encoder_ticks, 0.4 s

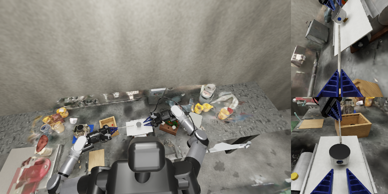R joints -63 -48 46 -65 46 -72 4, 434 -23 123, -11 92 -36, 99 12 0, 24. L joints -1 64 -2 -106 -51 -44 40, 407 202 113, 47 -82 -31, -63 -7 -77, 5. Camera -106 -21 1155, 62 -2 -78, -5 -100 -1
1335,1503,2575,1309,2574,1233,2097,24,2038,2778,2023,846,1462,1551,2504,5

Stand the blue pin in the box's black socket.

1335,1503,2575,1309,2574,1233,2097,25,2027,2773,2009,840,1457,1559,2499,0
